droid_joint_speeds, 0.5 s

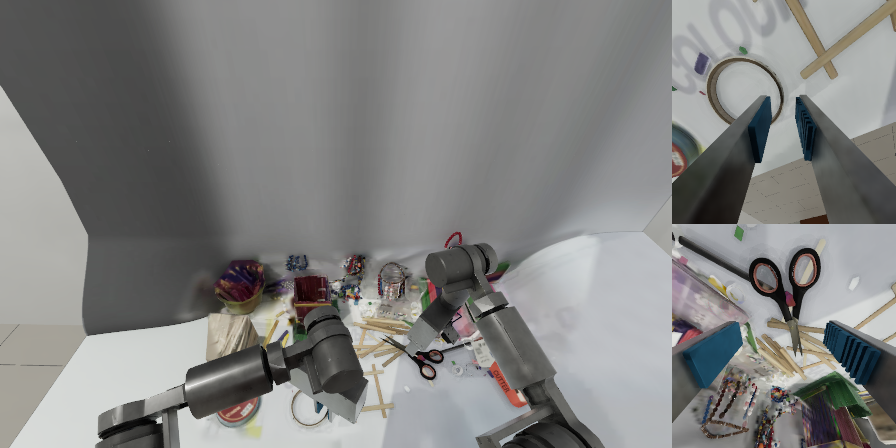R joints 146 -115 88 48 -8 -97 -25, 459 -190 71, 13 13 -98, -71 70 0, 74. L joints -119 -115 158 -62 -19 96 -41, 317 25 43, -1 1 -100, -51 -86 0, 21. Torso joints 166. Base. Camera 57 2 733, 77 1 -63, 1 -100 0

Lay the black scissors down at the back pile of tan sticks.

[0.00, 0.00, 0.00, 0.00, 0.00, 0.00, 0.00, 0.00, 0.05, 0.00, -0.02, -0.22, 0.05, 0.20, -0.05, 0.71, 0.000, 0.001, 0.000, 0.000]
